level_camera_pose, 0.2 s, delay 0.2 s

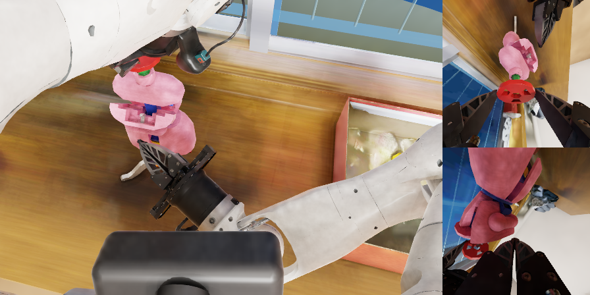R -131 587 332, -72 -19 67, -65 51 -56, 0. L -126 459 422, -38 86 33, -65 0 -76, 68. Camera 854, -1 87 49, 100 1 0
R467647333428481567435551444000 L469615356462586533435500424068

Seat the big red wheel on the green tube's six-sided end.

R467647333428481566435551443000 L468617356462586533435500424027
